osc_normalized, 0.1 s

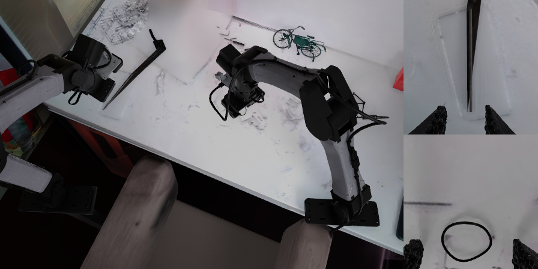R 314 -121 16, -1 -1 -100, 67 -74 0, 74. L 316 291 108, 40 -5 -91, -48 -86 -16, 33. Camera -191 -27 973, 39 3 -92, 5 -100 -1

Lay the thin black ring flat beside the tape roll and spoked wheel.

[0.000, 0.000, 0.000, 0.000, 0.000, 0.000, -0.55, 0.001, -0.002, 0.003, 0.000, 0.000, 0.000, 0.28]
